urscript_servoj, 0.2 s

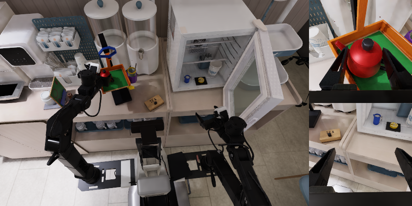R joints -1 40 -33 10 16 -6, 184 -291 219, 92 26 -30, 28 -96 0, 99. L joints -15 98 -70 -8 0 2, 450 205 245, 90 -24 -36, -28 -96 -5, 55. Camera -162 -17 917, 51 -4 -86, -10 -100 -2
servoj([-0.0211, 0.6971, -0.5690, 0.1821, 0.2815, -0.1001]) # right
rq_move(4) # right
servoj([-0.2583, 1.7065, -1.2263, -0.1343, -0.0055, 0.0367]) # left
rq_move(115) # left

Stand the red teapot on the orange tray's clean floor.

servoj([-0.0225, 0.8533, -0.5540, 0.0332, 0.2882, -0.1065]) # right
rq_move(2) # right
servoj([-0.2593, 1.7102, -1.2195, -0.1277, -0.0037, 0.0375]) # left
rq_move(74) # left
